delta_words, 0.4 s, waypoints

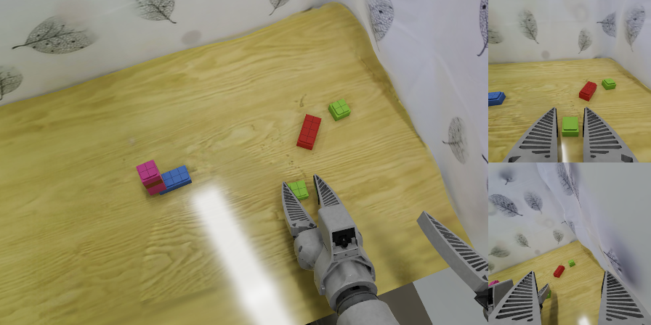R 299 611 154, -29 39 87, 93 32 16, 119. L 102 773 250, -20 51 83, 97 0 24, 48. Camera 831, 0 93 36, 100 0 0

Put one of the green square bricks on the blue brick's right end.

L left 4 down 33 away 15 tipaway 0 open 1
